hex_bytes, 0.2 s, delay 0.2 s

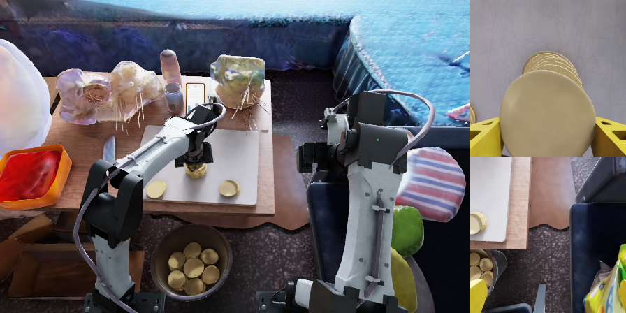R 231 554 361, 1 89 45, 100 -2 1, 94. L -110 765 500, -7 94 33, 98 1 19, 58. Camera 880, 2 83 56, 100 -3 0

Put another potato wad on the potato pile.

80080080080080080000080F7FA8548008008007E7
